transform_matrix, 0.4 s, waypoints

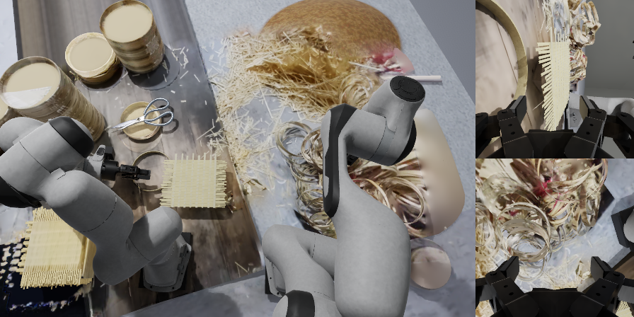R 307 -362 703, -1 -1 -100, -92 39 1, 85. L 262 322 445, -1 -96 -29, -2 -29 96, 64. Camera -21 -37 1541, 32 1 -95, 5 -100 0
right matrix: -0.388 -0.922 -0.010 0.307 -0.922 0.388 -0.009 -0.362 0.012 0.005 -1.000 0.703; gripper: 0.085
left matrix: 1.000 -0.021 -0.005 0.262 -0.011 -0.285 -0.958 0.322 0.018 0.958 -0.285 0.445; gripper: 0.064

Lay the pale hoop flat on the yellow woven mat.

right matrix: -0.389 -0.921 -0.007 0.307 -0.921 0.389 -0.007 -0.361 0.009 0.004 -1.000 0.704
left matrix: 0.993 -0.112 -0.042 0.281 -0.109 -0.696 -0.710 0.352 0.050 0.709 -0.703 0.474; gripper: 0.039
